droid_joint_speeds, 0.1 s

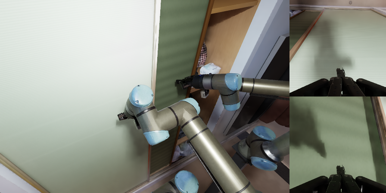R joints 129 -103 112 -161 -107 9, 406 96 1485, 83 31 -46, -35 94 0, 0. L joints 92 -127 111 -105 -92 3, 339 443 1442, 50 0 -87, 0 100 0, 0. Camera -155 615 2063, 64 -34 -69, -47 -88 0

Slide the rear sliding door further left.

[-0.22, -0.18, 0.14, 0.00, 0.28, -0.16, 1.00, 0.00, 0.00, 0.00, 0.00, 0.00, 0.00, 1.00]
